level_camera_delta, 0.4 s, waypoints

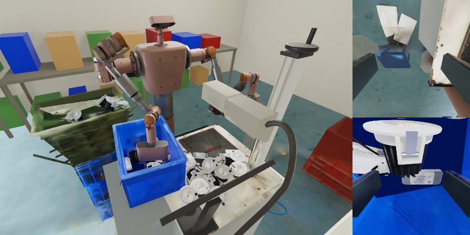R -111 713 577, 1 100 -10, 100 0 9, 78. L 476 670 991, 0 100 2, -87 1 -50, 78. Camera 797, 0 56 83, 100 0 0

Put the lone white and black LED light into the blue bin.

R499489498500500500500 L500500500
